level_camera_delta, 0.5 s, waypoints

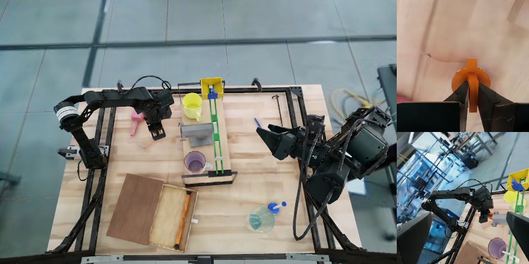R 164 560 251, -76 22 61, 56 70 44, 81. L -211 983 457, 0 100 0, 36 -1 -93, 8. Camera 1036, -2 92 40, 100 2 0

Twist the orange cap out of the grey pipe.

R500500500500500500501 L500515500500500500517
